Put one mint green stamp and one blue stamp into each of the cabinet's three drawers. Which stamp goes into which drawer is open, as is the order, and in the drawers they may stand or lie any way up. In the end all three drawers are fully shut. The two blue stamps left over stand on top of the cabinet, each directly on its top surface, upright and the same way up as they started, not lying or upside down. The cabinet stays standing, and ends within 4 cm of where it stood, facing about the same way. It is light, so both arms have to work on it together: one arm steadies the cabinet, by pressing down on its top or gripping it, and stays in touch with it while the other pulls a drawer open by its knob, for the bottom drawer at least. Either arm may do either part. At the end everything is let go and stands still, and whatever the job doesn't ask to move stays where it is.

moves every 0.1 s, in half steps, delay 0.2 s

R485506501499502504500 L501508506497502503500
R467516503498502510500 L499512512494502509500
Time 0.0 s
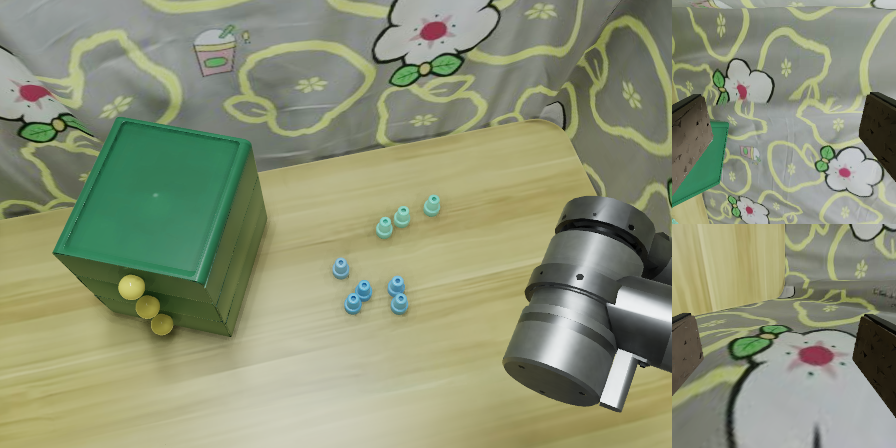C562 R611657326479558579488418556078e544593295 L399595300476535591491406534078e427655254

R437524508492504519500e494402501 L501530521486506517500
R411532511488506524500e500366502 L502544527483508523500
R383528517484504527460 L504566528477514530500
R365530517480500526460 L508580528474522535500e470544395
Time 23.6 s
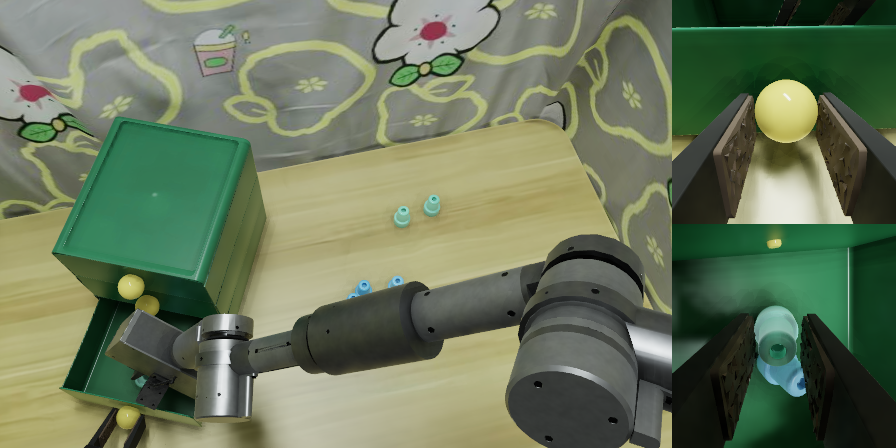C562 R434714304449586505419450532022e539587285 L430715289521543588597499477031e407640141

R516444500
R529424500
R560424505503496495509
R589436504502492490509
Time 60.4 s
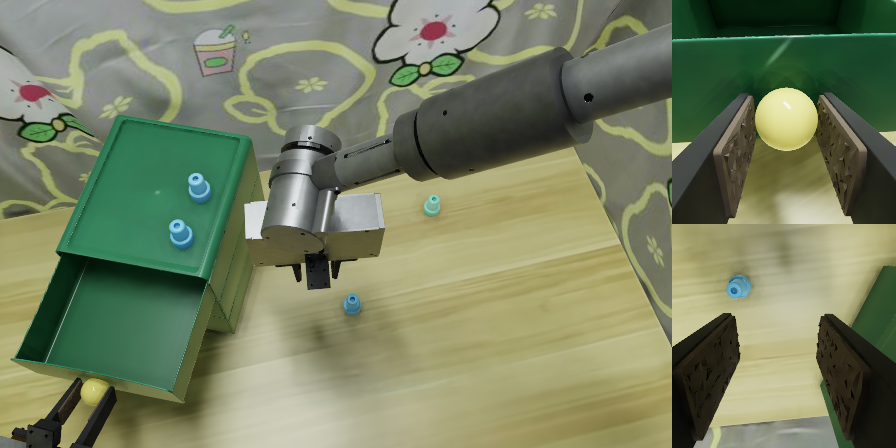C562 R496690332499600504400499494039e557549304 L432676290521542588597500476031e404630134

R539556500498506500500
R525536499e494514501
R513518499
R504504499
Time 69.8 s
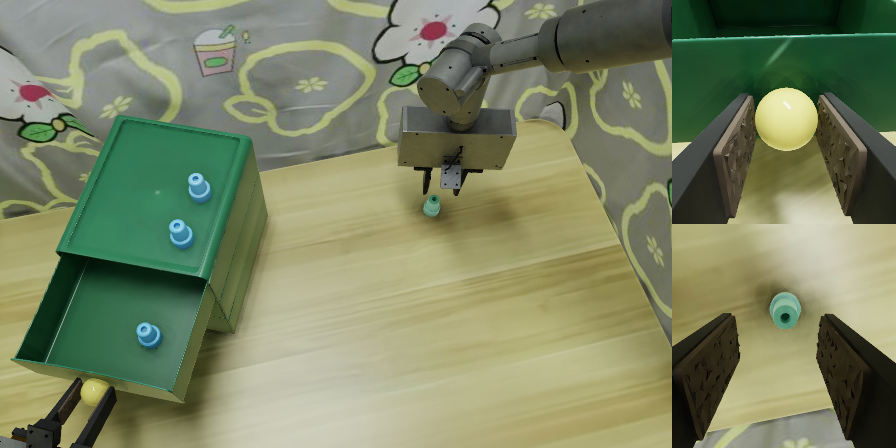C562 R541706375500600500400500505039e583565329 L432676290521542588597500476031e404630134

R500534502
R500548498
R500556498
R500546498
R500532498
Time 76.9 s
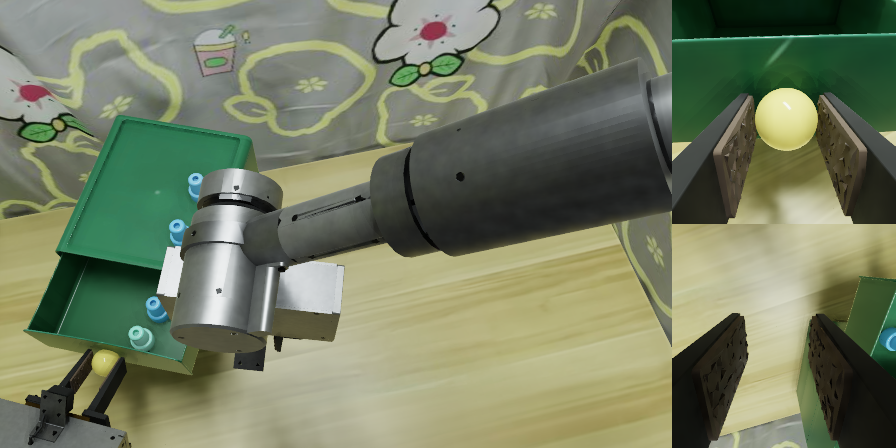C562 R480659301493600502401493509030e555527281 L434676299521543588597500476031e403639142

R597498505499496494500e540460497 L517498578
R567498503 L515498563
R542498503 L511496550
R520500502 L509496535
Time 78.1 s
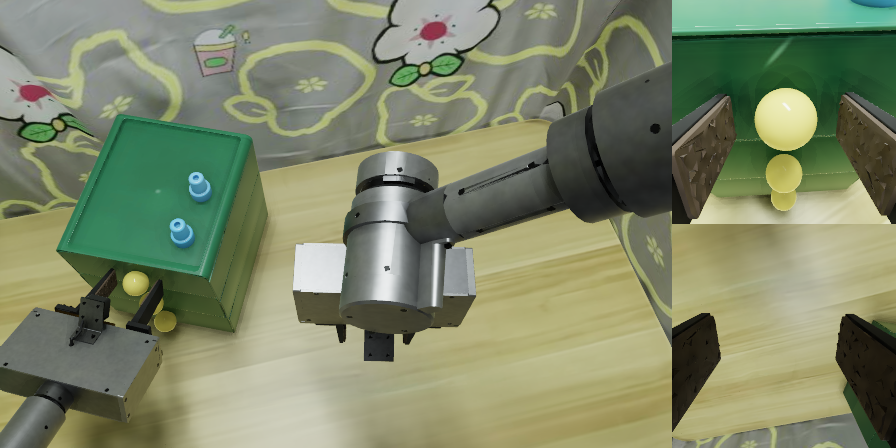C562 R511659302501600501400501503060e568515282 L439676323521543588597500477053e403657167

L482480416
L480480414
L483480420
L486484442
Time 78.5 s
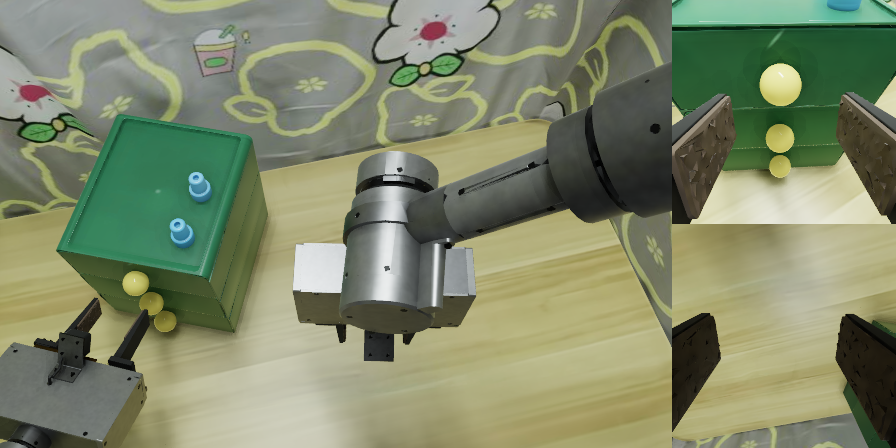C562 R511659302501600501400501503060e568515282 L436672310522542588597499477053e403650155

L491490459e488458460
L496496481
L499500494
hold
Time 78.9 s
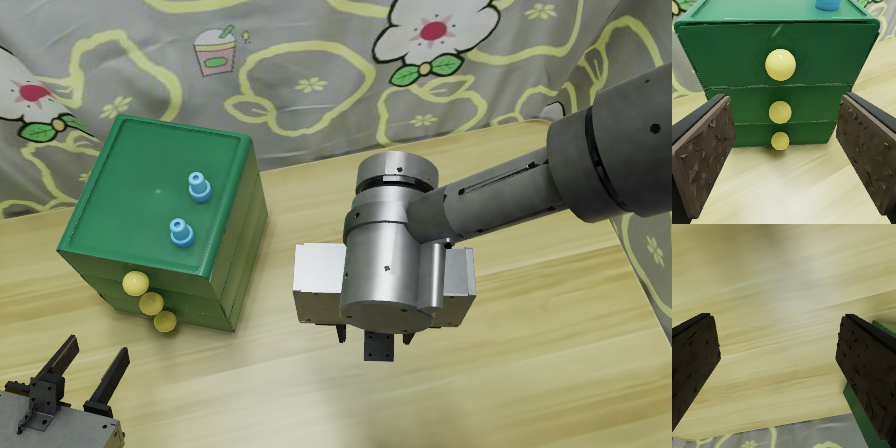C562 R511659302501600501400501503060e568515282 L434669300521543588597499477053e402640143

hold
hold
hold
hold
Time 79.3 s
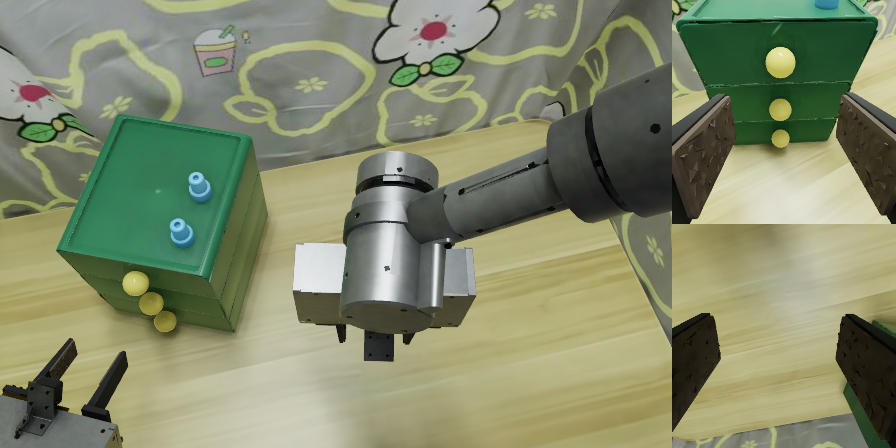C562 R511659302501600501400501503060e568515282 L434669299521543588597499477053e401639142

hold
hold
hold
hold
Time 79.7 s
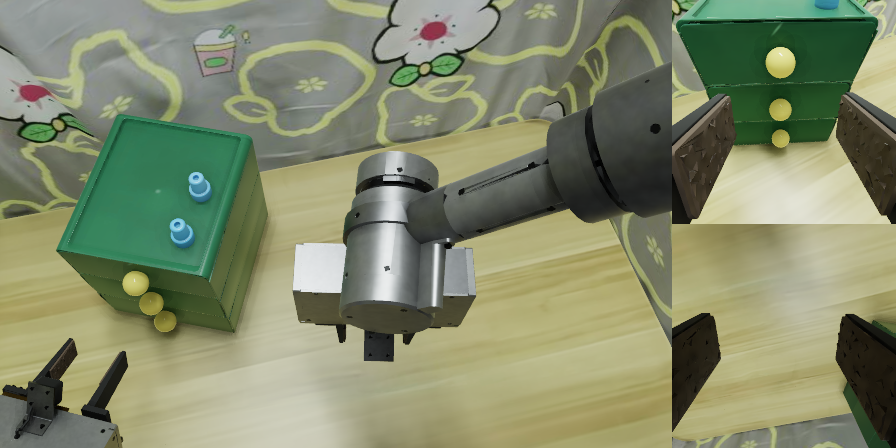C562 R511659302501600501400501503060e568515282 L434669299521543588597499477053e401639142

hold
hold
hold
hold
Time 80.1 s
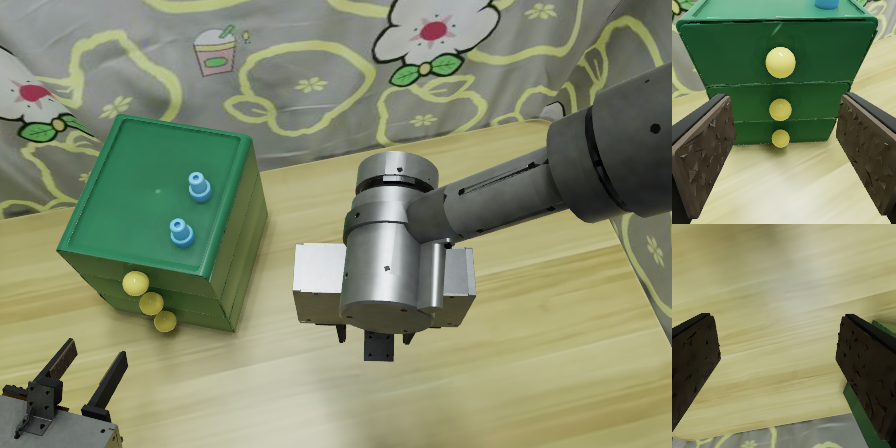C562 R511659302501600501400501503060e568515282 L434669299521543588597499477053e401639142

done
